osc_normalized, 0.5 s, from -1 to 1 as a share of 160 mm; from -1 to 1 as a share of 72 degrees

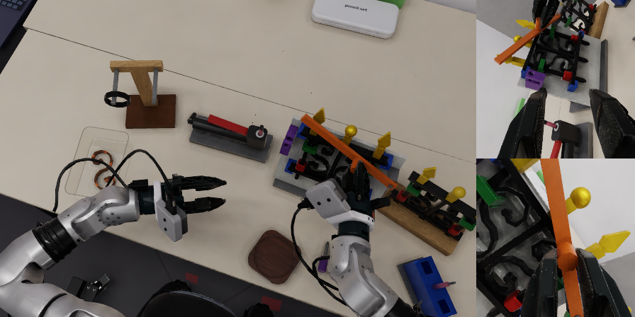R 383 -141 198, 97 16 -19, 25 -56 79, 16. L 274 69 174, 45 -88 -13, -54 -16 -82, 36. Camera 75 -34 922, 34 12 -93, 32 -95 0

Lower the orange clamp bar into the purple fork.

[-0.035, 0.026, -0.095, -0.133, 0.004, 0.045, 0.61, 0.000, 0.000, 0.000, 0.000, 0.000, 0.000, 0.12]
